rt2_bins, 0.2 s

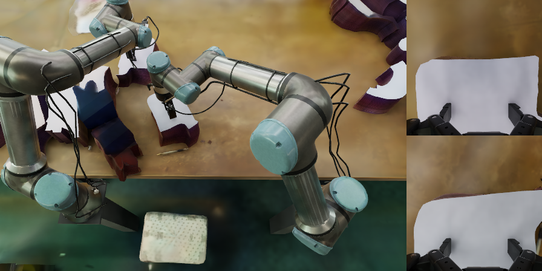R 379 144 100, 1 2 -100, -93 -38 -2, 88. L 680 316 99, 2 0 -100, -99 11 -2, 88. Camera -194 -20 1095, 41 2 -91, 1 -100 -1

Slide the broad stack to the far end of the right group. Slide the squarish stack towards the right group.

0 131 119 128 128 129 126 1 126 123 129 128 128 128 0
